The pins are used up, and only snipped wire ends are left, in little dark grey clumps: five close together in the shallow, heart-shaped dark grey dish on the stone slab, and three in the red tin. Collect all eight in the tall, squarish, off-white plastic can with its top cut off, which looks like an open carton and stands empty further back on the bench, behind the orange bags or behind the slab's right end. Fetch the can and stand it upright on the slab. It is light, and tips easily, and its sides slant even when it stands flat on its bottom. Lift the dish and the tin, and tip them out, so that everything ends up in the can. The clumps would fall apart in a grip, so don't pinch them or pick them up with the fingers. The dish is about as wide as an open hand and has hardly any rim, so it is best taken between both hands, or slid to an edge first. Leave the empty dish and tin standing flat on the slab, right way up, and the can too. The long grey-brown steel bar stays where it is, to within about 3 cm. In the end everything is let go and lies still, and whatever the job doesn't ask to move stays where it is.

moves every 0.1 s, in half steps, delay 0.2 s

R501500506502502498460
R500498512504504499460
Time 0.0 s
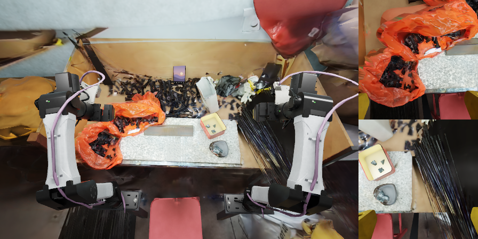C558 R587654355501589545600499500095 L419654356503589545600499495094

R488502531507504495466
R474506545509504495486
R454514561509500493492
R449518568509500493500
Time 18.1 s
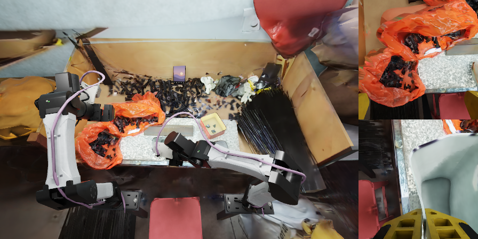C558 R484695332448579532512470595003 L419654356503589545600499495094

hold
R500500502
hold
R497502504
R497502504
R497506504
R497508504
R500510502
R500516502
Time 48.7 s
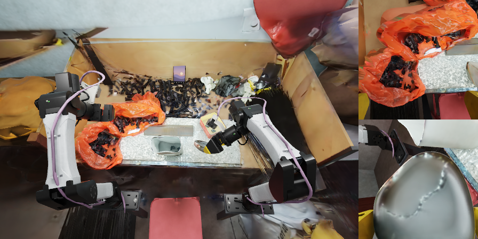C558 R528682332425561475537570561092 L419654356503589545600499495094

R564584520554464489490
R547566512538470489490
R547570510536470489490
R551574513536470489490
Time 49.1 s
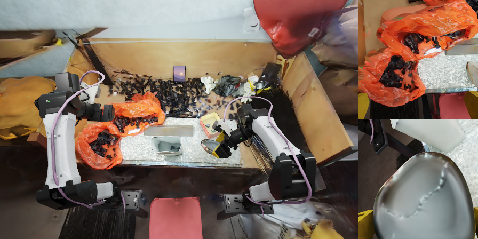C558 R537692336428567483528550582092 L419654356503589545600499495094

R544564506526476489490
R549570510528474487490
R549572512532470488490
R542564503524474489490
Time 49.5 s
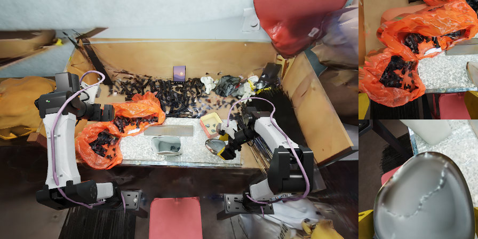C558 R543700340430571488520534592092 L419654356503589545600499495094

R548570506526474489490
R549572508530472488490
R542562501522476489490
R546568502522476489490
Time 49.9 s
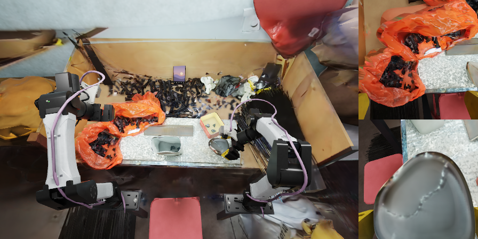C558 R549708344432573493509518598092 L419654356503589545600499495094

R544566502522476489490
R541562497515480490490
R535560492511484489490
R528554487507488491490
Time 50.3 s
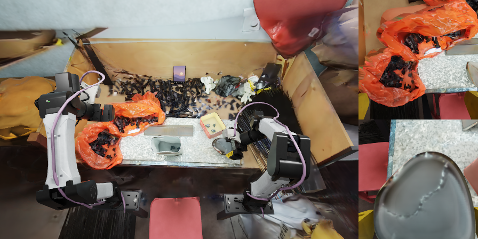C558 R555716348434575498500503600092 L419654356503589545600499495094

R524552485501492490490
R520546482497494492490
R515542478493496491490
R512538473489498492490
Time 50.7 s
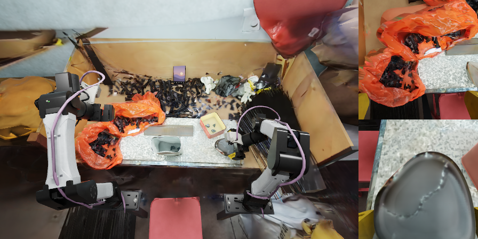C558 R558722350435576502495494600092 L419654356503589545600499495094

R508538469487498492490
R508538469485500494490
R508532469485500494490
R506530467483500494490
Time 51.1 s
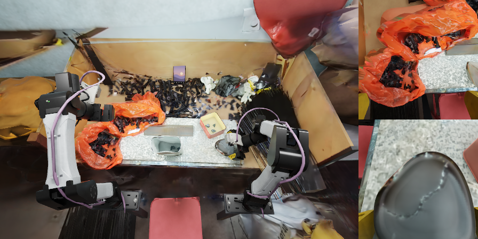C558 R559725351435576502494492599092 L419654356503589545600499495094

R505528464483500494490
R505526462483500494490
R505524462483500494490
R505520464483500494490
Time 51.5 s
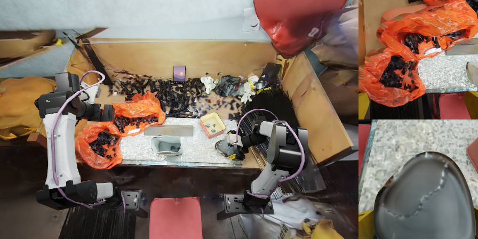C558 R559727350435576502494492599092 L419654356503589545600499495094

R504518466483500494490
R504518466483500494490
R504518466483500494490
R504516468485500494490
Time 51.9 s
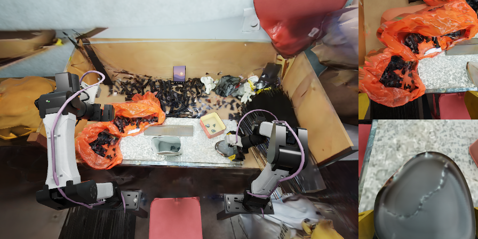C558 R559727350435576502494492600092 L419654356503589545600499495094

R503510476486500496490
R502504486492500499490
R501502492
R501502496
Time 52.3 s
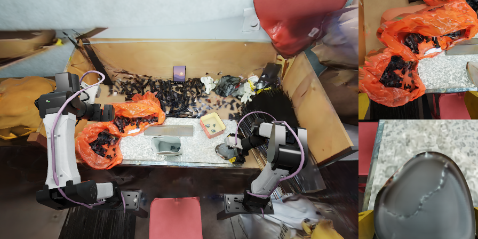C558 R560729347437578497493498600092 L419654356503589545600499495094

hold
hold
hold
R500500500500500500514
hold
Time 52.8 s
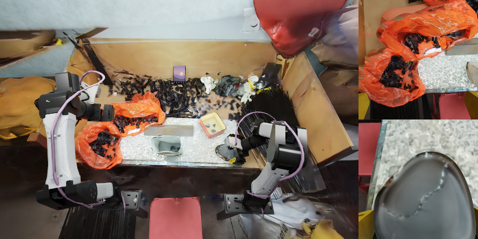C558 R560730346437578496493499600092 L419654356503589545600499495094

hold
hold
hold
hold
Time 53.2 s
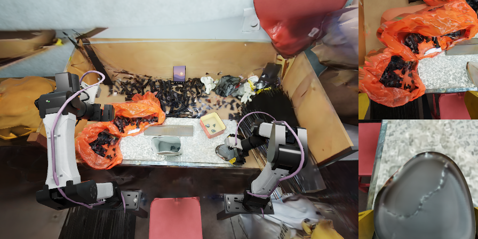C558 R560729346437578496493499600093 L419654356503589545600499495094

R500498500
hold
R500492500
R500488500
R500478500
R502468502
R501456504
R503444510
R502444512506500499500
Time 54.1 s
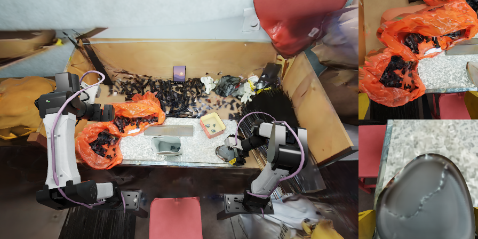C558 R559728344437577494493502600093 L419654356503589545600499495094

R502448512
R503460508
R501470508
R503476510506500499500
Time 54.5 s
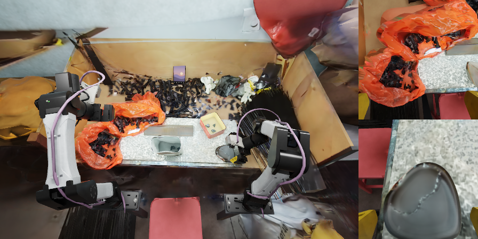C558 R560723345437577494493502600093 L419654356503589545600499495094

R502480512508500497500
R504480517508500497500
R504482517508500497500
R504482517508500497500
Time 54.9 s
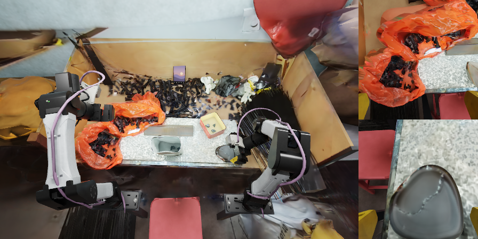C558 R559721344436577493493504600093 L419654356503589545600499495094

R502486514508500497500
R501492508
R499498504
R502500502
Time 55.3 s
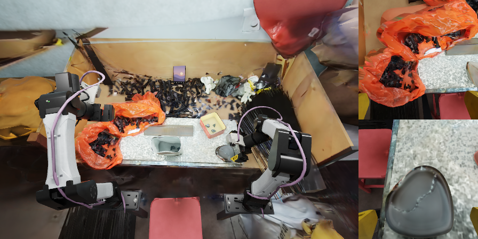C558 R560719346437578496493500600093 L419654356503589545600499495094

hold
R504502503498502498460
R504504501497502494460
R505502505498502484466
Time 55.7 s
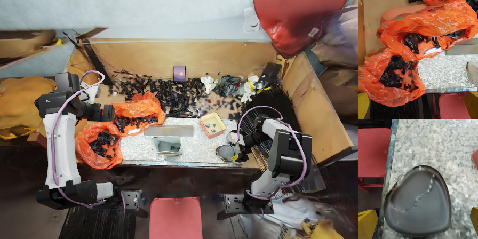C558 R560719346437578496494499600085 L419654356503589545600499495094

R505500509501500476487
R502492518507496465493
R501486526510494457500
R500484534512494451500
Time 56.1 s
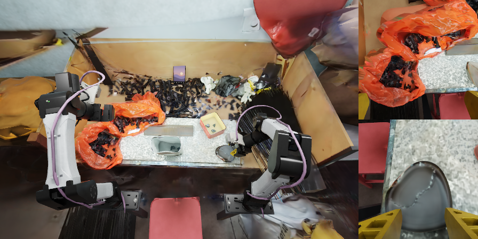C558 R561719346444582495494502600043 L419654356503589545600499495094

R501484536513494447500
R504484535515494446500
R503484537515496446500
R505484537515496446500
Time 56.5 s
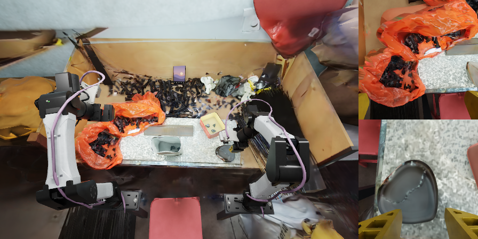C558 R559716350464593497487498599042 L419654356503589545600499495094

R505482537515496446500
R506484535515496444500
R504486533513496443500
R504492535511494443500
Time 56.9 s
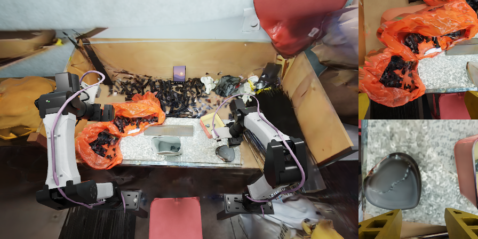C558 R557712355489599504480494598042 L419654356503589545600499495094

R504496535511496443500
R506496535511494443500
R504496535511494443500
R501496536513494443500
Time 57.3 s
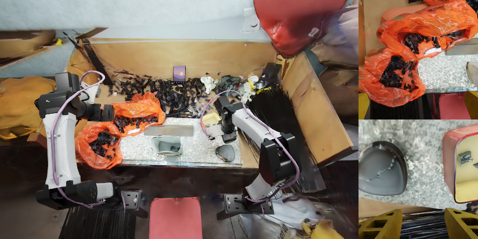C558 R554709360514598511473493596042 L419654356503589545600499495094

R501498536513494443500
R500502532513492445500
R502504529513492449500
R505504523511494459500
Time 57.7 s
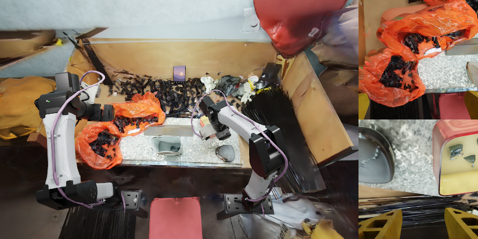C558 R552708365537591517467496594042 L419654356503589545600499495094

R504506519508496467500
R502508518508496473500
R496512518505494474500
R496512512503494478500
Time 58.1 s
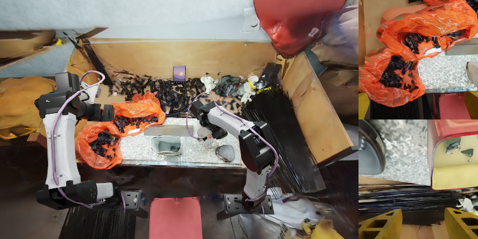C558 R551708367551583522463498593042 L419654356503589545600499495094

R495514509502494482500
R495514509500496484500
R497512508500496486500
R499512508499496490500
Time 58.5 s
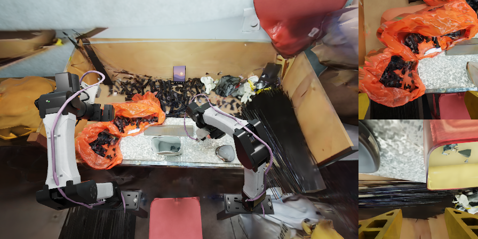C558 R550709368557579525461499592042 L419654356503589545600499495094

R503510504499496490500
R503508504499496492500
R503510504499498492500
R502510502499498492500
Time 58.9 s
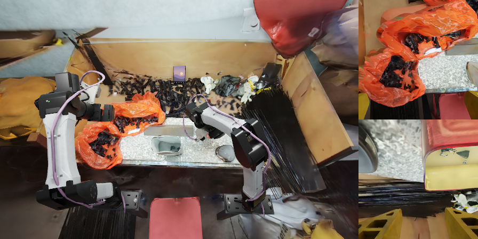C558 R549709369558578525461500592042 L419654356503589545600499495094

R502510502499498494500
R500506502
hold
hold
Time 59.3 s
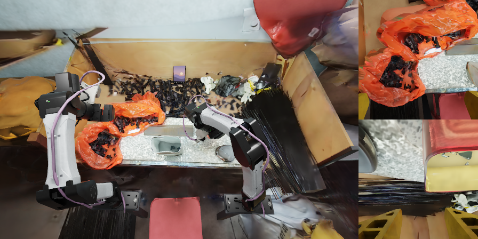C558 R550710369560576525460501592042 L419654356503589545600499495094

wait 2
R497502504502498500500
R497504508
R498514514506496503500
R501524520505496505500
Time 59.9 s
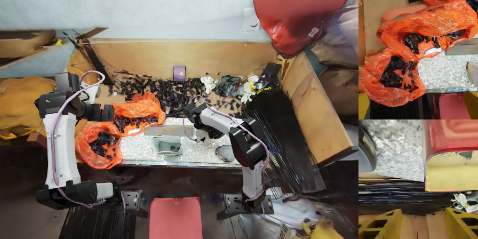C558 R550710369560576525460501592042 L419654356503589545600499495094

R509540521506496503500
R516550516
R521550513
R521544511
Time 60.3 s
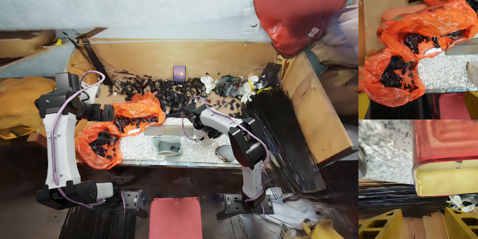C558 R549713372559576529458498591042 L419654356503589545600499495094

R519534509500500500500
R518530504
R518528502
R518526498
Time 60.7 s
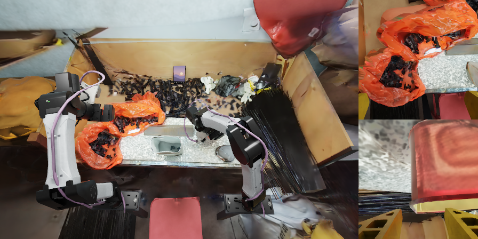C558 R551719373559576529458498591042 L419654356503589545600499495094

R519524496496502497500
R519524494
R519522494494502497500
R517518494
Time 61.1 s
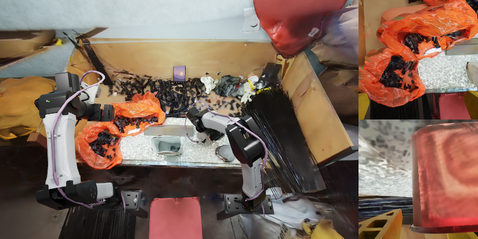C558 R552721373559576529458498591042 L419654356503589545600499495094

R515512496
R513510496
R513510496
R513508496
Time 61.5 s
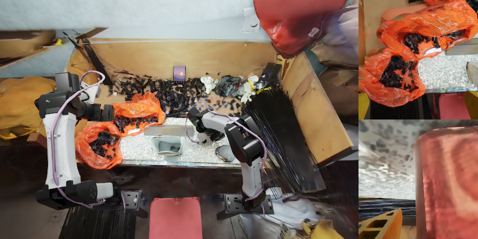C558 R553723373559575528458500591042 L419654356503589545600499495094

R511508495
R504504497
hold
hold
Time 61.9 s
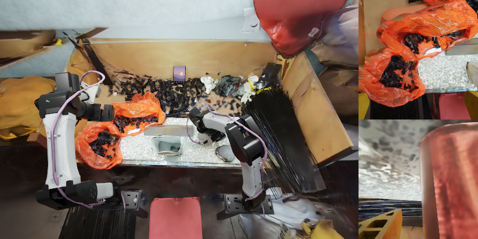C558 R554724372560575527459501591042 L419654356503589545600499495094

hold
R500500500500500500460
R500500500500500500460
R500500500500500500479
hold
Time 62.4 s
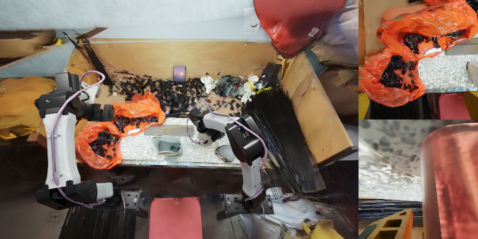C558 R554724372560575527458501591011 L419654356503589545600499495094

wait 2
R501498496
R503496494498500500499
R502486488494502501499
R496476483491504505499
R484458480488510515499
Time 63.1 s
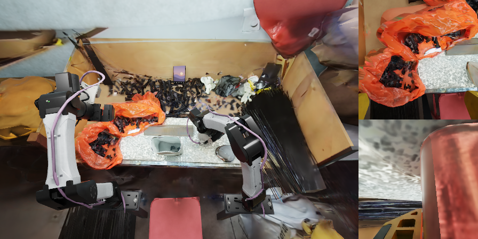C558 R555724372560575527458501591002 L419654356503589545600499495094

R473440476487514524499
R454424482491520539499
R444412485496524548499
R437408488497528554499
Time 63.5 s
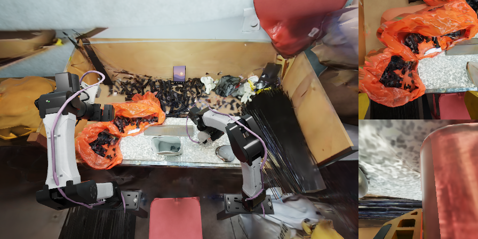C558 R553721370557579520461505592002 L419654356503589545600499495094

R435410486497530556499
R436416484495532556499
R434418479495532556499
R430416477494532558499
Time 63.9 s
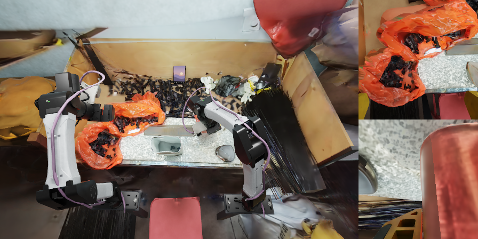C558 R544711371540591514471498596002 L419654356503589545600499495094

R426412476494532558499
R422408476494532560499
R420406476496532560499
R417404471494532560499
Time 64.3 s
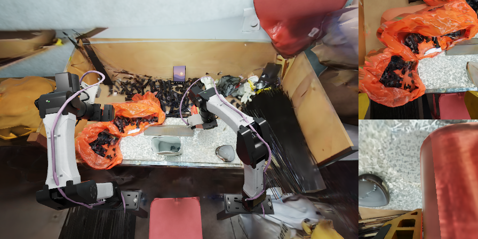C558 R534702370519598507485496599002 L419654356503589545600499495094

R416400467492532559499
R410394464492532561499
R406392460490532561499
R402386451488532561499
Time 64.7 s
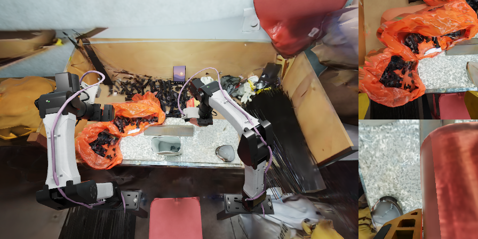C558 R524693368496600503501497600002 L419654356503589545600499495094

R392380446486530563499
R389376439482530560499
R388372433478530560499
R385370426472528557499
